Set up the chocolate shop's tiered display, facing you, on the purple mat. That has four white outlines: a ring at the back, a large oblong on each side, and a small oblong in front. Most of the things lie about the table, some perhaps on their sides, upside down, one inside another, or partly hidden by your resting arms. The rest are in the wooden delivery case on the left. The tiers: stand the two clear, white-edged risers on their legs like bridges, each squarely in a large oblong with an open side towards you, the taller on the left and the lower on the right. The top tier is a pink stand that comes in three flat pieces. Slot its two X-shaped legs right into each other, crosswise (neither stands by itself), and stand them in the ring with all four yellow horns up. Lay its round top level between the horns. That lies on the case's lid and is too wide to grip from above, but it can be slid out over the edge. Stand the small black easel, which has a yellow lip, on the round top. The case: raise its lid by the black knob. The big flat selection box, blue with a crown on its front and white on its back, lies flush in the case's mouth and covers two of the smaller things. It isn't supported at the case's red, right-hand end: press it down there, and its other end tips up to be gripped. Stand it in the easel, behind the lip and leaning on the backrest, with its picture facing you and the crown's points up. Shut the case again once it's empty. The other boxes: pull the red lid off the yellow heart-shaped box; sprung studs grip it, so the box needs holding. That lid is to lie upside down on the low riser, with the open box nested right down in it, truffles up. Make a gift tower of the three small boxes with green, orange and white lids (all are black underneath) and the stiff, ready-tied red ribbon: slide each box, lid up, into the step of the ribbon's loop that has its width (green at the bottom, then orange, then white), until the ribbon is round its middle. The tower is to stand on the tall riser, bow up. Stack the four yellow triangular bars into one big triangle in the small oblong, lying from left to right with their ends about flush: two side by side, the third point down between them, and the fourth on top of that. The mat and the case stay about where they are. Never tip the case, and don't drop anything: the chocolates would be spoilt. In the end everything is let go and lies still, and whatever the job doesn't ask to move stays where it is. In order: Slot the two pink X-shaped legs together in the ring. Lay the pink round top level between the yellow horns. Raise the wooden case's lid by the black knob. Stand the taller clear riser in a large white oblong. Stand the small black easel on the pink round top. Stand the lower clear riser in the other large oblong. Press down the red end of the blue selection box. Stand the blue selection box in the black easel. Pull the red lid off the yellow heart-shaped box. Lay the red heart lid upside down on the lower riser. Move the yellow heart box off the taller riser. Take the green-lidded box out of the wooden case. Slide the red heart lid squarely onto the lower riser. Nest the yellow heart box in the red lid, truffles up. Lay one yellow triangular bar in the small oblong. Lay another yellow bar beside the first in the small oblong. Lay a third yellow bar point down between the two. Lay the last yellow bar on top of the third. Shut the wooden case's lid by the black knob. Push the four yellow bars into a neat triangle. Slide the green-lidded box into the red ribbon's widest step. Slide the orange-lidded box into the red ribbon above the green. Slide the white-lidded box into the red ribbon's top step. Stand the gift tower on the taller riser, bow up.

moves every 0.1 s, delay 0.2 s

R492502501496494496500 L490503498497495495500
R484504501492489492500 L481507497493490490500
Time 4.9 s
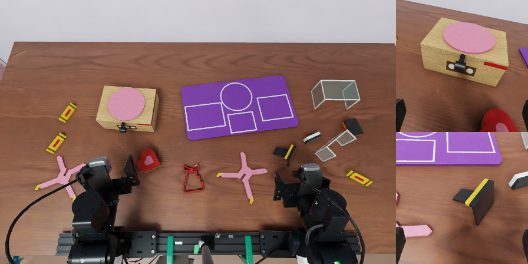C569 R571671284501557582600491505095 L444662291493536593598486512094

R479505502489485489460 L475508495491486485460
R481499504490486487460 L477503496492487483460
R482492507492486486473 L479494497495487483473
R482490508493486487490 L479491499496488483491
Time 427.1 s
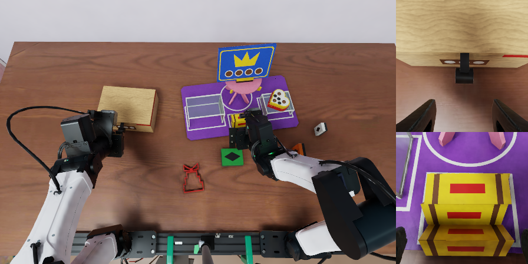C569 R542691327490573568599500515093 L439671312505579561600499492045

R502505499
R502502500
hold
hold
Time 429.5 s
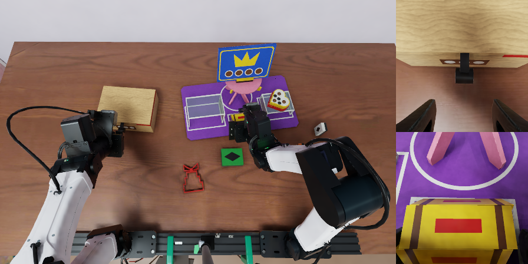C569 R542694335490568573599500515089 L439671312505579561600499492045

R493494508
R494494508
R494493508
R493493508
R495494506
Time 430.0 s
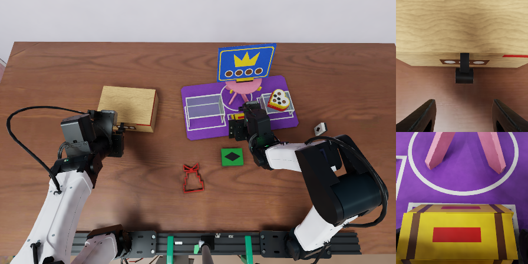C569 R542694337490568573599499515089 L439671312505579561600499492045

R497497504
R498499501
hold
hold
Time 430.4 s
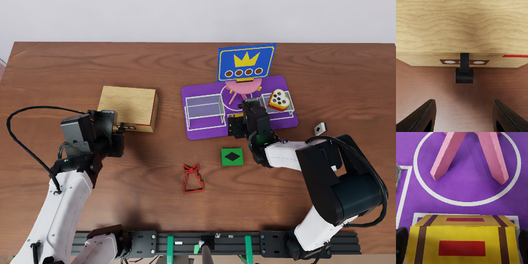C569 R541693339488567573599500516089 L439671312505579561600499492045

hold
R500500500500501500460
R500500500500501500460
R500500500500500500460
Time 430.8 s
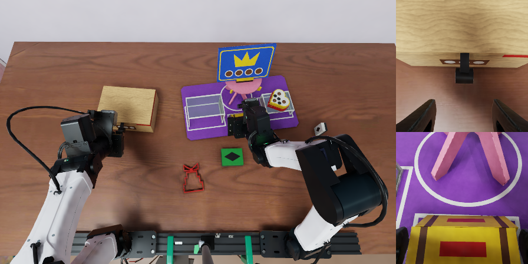C569 R541693339488567573599500516080 L439671312505579561600499492045

R499500500500500500460
R499500500500500500460
R500500499
R501500498
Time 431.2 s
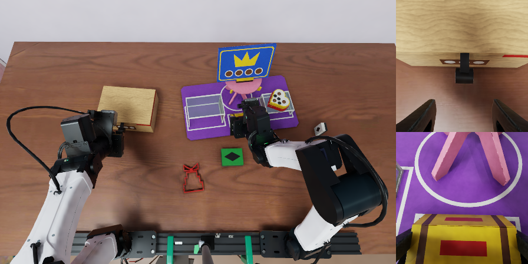C569 R541693339488567573599500516072 L439671312505579561600499492045

R501500497
R501500495
R501500494
R502500493
R503500493
R503500493
R503500493
R502500493
R502500493
R502500494
R502500495
R501500497
hold
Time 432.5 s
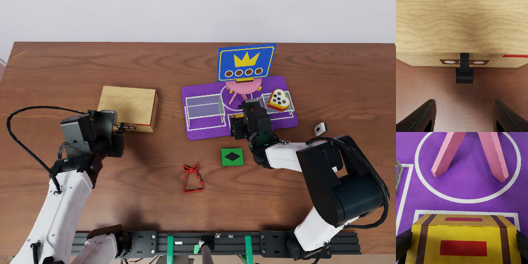C569 R541693338488567573599500516072 L439671312505579561600499492045

hold
hold
R500500500500500500520
R500499500500500500520
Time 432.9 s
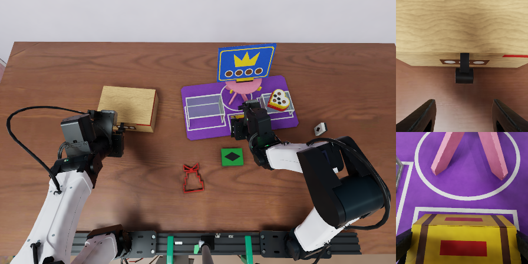C569 R541693337488567573599500516072 L439671312505579561600499492045

R500499500500500500517
R500498502
R499498502
R500498502
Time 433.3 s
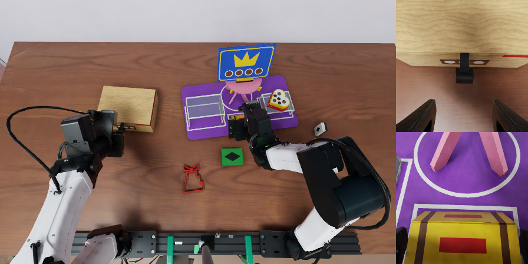C569 R541693337488567573599500516090 L439671312505579561600499492045

R500496498
R501495493
R501495489
R501498486
R501501484
R501501485
R501500490
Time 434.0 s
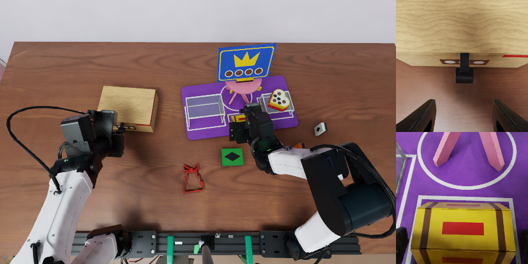C569 R542692333488567573599500516090 L439671312505579561600499492045

R500498493501501500500
R500499493
R500499492
R500500495
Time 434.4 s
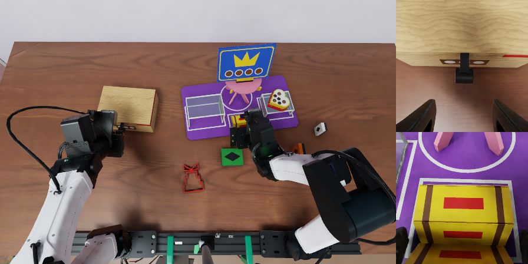C569 R542693329489568572599500516090 L439671312505579561600499492045

R500500495
R500499495
R500500495
R499499498
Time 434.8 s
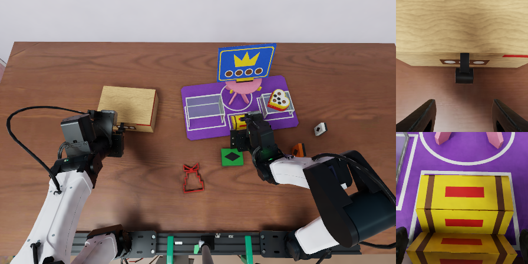C569 R543693327489568572599500515090 L439671312505579561600499492045

R499498499
hold
hold
hold
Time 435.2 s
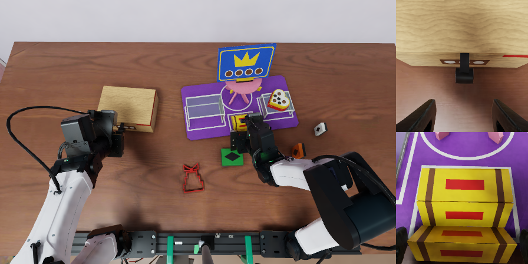C569 R543693326489568572599500515090 L439671312505579561600499492045

hold
hold
hold
hold
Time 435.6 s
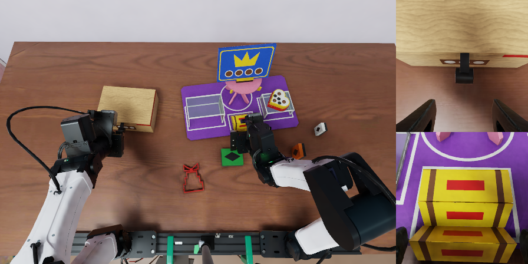C569 R543693326489568573599500515090 L439671312505579561600499492045

R500500501500500500460
R500500500500500500460
R500500500500500500460
R500500501500500500460
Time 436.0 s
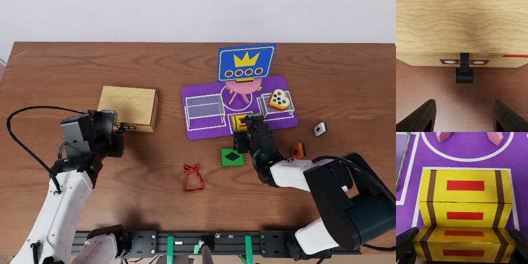C569 R543693326489568573599500515071 L439671312505579561600499492045

R500500500500500500460
R500500501
hold
R499500502
R499500502
R499500502
R499500502
R499500503
R499500502
R499499502
R499500502
R499499502
R500499502
R500499502
R500500502
hold
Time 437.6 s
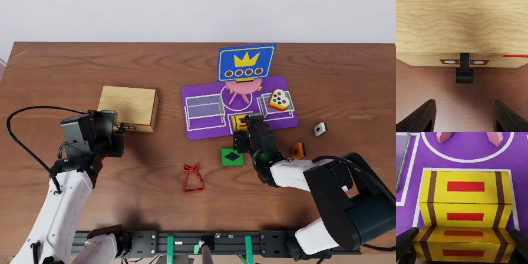C569 R543692326489567573599500515071 L439671312505579561600499492045

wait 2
R501502500
R501494500
R501487500
R499473503
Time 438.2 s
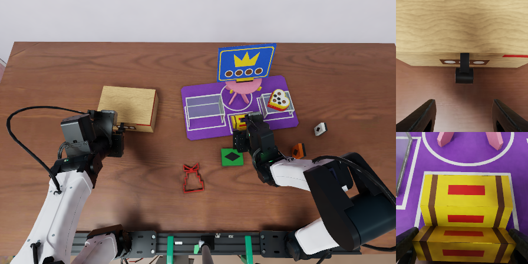C569 R542692326489568573599500515071 L439671312505579561600499492045

R498462506503500502490
R496462516505500502490
R496469521506499502490
R498482516504499502490
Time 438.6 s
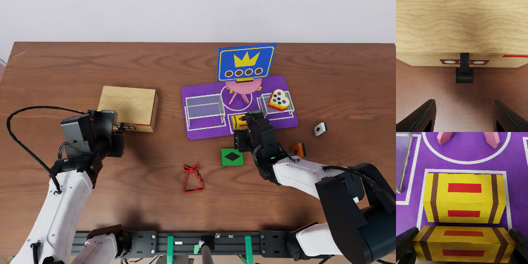C569 R543688326490571570599499515071 L439671312505579561600499492045

R500491513
R499497512
R498499512
R499502510
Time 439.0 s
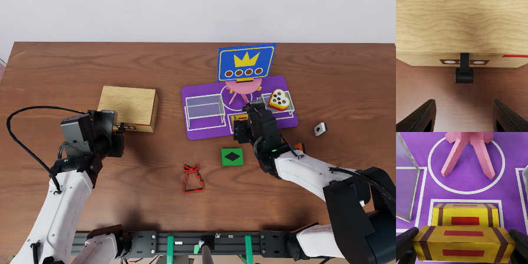C569 R542682331489567573599500514071 L439671312505579561600499492045

R500501507
R500503506
R499504506
R499506507
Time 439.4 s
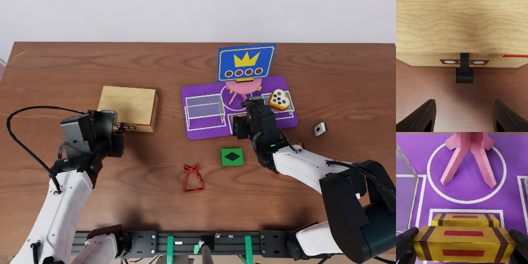C569 R541682334489567573599500514071 L439671312505579561600499492045

R499503507
R500500505
R500498504
R500497504
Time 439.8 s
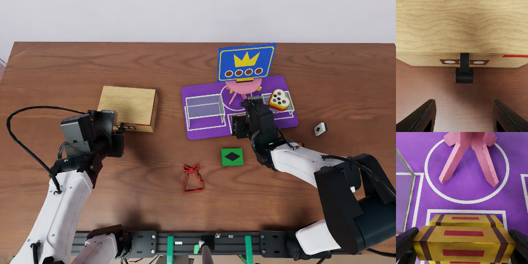C569 R541684335489568572599500515071 L439671312505579561600499492045

R500497504
R500498503
R499499502
hold
hold
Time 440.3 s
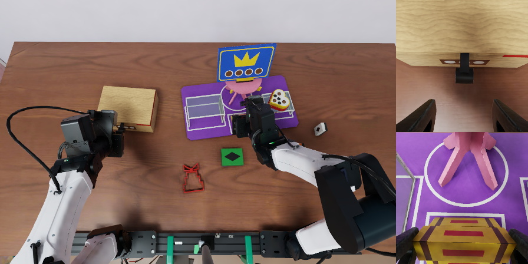C569 R541684336489567573599500515071 L439671312505579561600499492045

hold
hold
hold
hold
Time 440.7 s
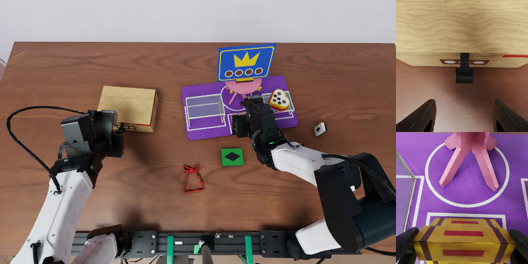C569 R541684336488567573599500516071 L439671312505579561600499492045

R501503500
R502506500
R502507499499500499490
R502509498
R501508498
R501506498
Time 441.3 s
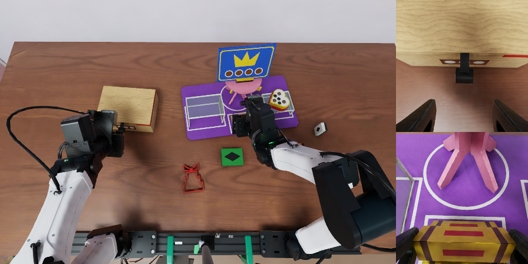C569 R541685337488567574599500516071 L439671312505579561600499492045

R501504498
R501503498
R501503498
R501503497
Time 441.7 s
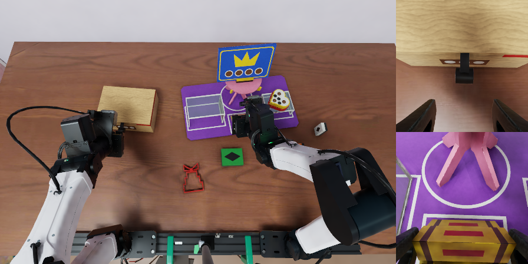C569 R541686337489567573599500516071 L439671312505579561600499492045

R501502497
R501502497
R501502498
R500502498
R501502498
R501502498
R500502498
R500502498
R500503497
R500503497
R500503497
R500503497
R500503497
R500503497
R500503497
R500502498
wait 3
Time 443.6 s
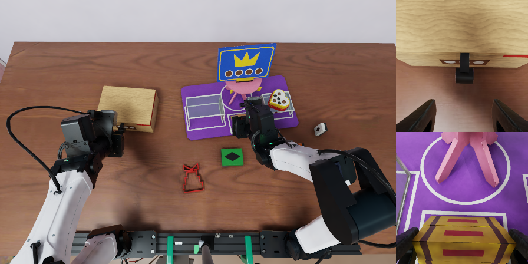C569 R542687336489568573599499516071 L439671312505579561600499492045

R500500500500500500525 L514504496493499500500
R500500500500500500525 L528508491486498499500
R500500500500500500520 L529505494487497500500
L528501498489494500535
L530502496487492501535
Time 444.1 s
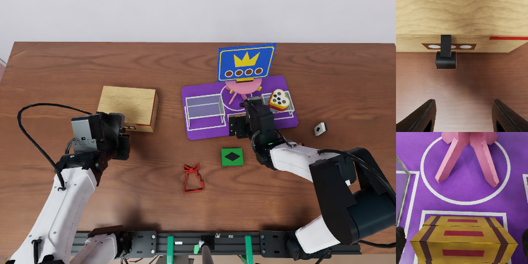C569 R542687336489567573599499516094 L445674308507586551600497491045

L527502497489492501516
L528503497489491501500
L531503495487491501500
L529503496489492500500
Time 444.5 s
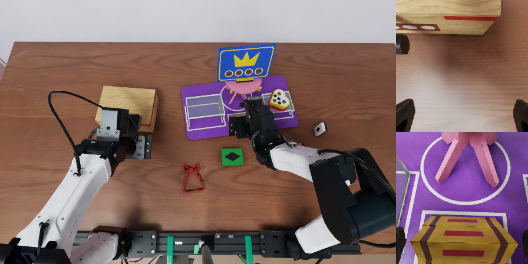C569 R542687336489567573599499516094 L455676305505593536600497493080

L531503496488492500500
L534504494486492500500
L531503496489493500500
R500497496 L533504495489492500500
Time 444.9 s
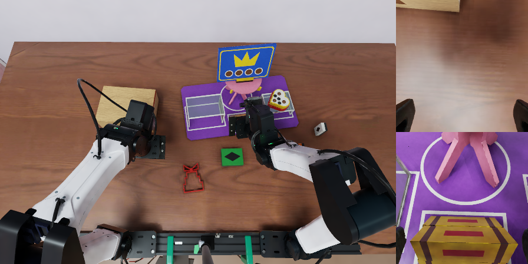C569 R542687336489567573599499516094 L464678302503598522600497498080

R501493492 L537504492486492499500
R501492492 L535505494488494499500
R501484493 L537506492487493498500
R500479492 L541506489484493498500
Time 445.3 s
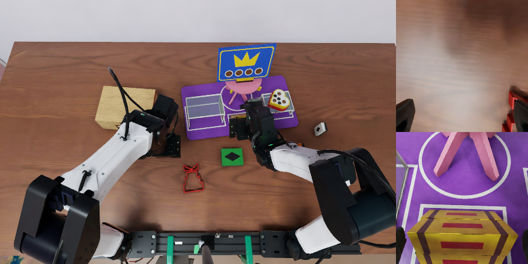C569 R542688335489569572599499516094 L475680300500600504600499504080

R500479493 L538505491486494497500
R500474490 L540507489485494497500
R500469485 L542506487484494497500
R500469487 L539506488486495497500
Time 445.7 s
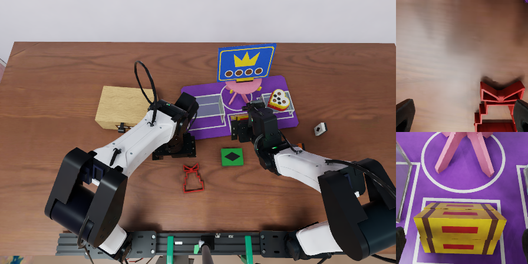C569 R543685332489569571599499516094 L486682298500599488600501508080

R499477490504492501500 L527511489491496497500
R500491489502485500500 L515516490495496498500
R500500484500477499493 L509513493497498499500
R499498485501473499493 L505510491497499500500
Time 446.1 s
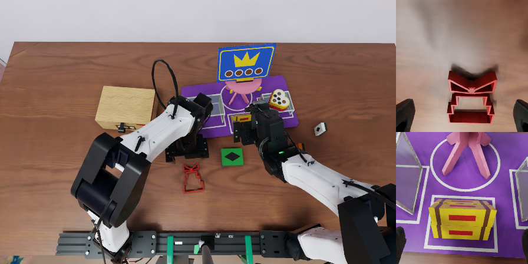C569 R543678327487568572598499519094 L495684295502597476599501512080

R496495486503470499500 L502508490496500501500
R493494485503469499500 L502507490497500500500
R493496483503468499500 L502507490497500500500
R493496482503468500500 L502507490497500501500
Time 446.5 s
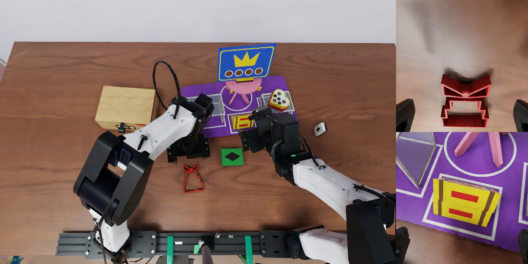C569 R546681323472570565592499540088 L496686295503597477599500513080

R493496482503468500500 L502505492
R493495482504467500500 L501503495
R493493486505467501500 L500502497
R493491491507467502500
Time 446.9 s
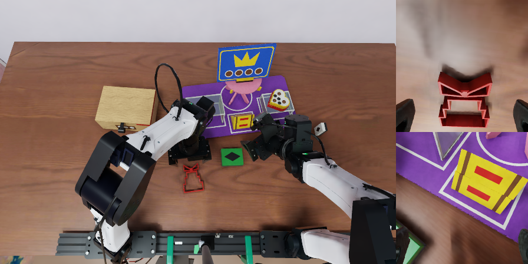C569 R546683316456573552577501564088 L496687293503597475599501513080

R493489495508467502500
R494488495509468502500
R496488496510468502500
R497489496511468502500
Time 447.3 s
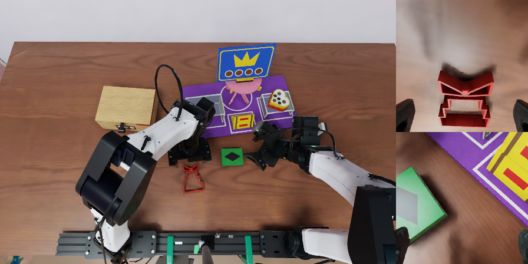C569 R547686308442574533555506583088 L496687293503597474599501514080

R498491497511468502500
R499492496511469503500
R500493497511469503500
R501493498511472503500
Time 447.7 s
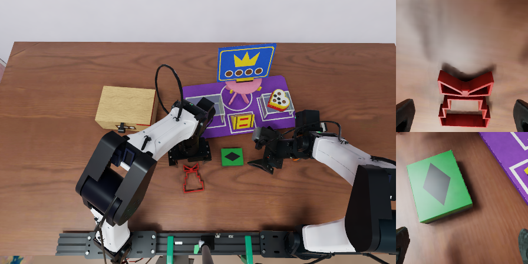C569 R547686303434573513528508596088 L496687293503597474599501514080

R500493503512478502500
R498495508511487502500
R496497509508493502500
R494499508505497502500
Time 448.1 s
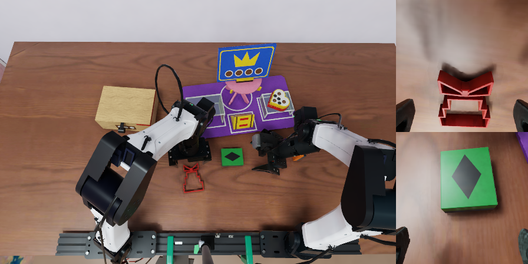C569 R547687299431572499503505600088 L496687293503597474599501513080

R492499507504498502500
R490500505502499502500
R491500501
R493500499498500503500
